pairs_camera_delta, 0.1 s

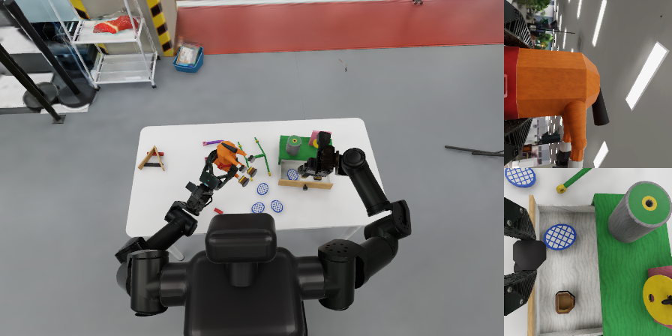R 240 26 1306, -14 23 96, 98 17 10, 35. L -86 -64 1186, 56 -83 -1, 79 54 -29, 72. Camera 1280, 0 -47 -88

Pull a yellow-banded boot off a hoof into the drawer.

R: position x=+17 y=+3 z=+26 rotation rx=-2.9 ry=+5.3 rz=-5.1 grip=-35 | L: position x=+0 y=+0 z=+0 grip=-41
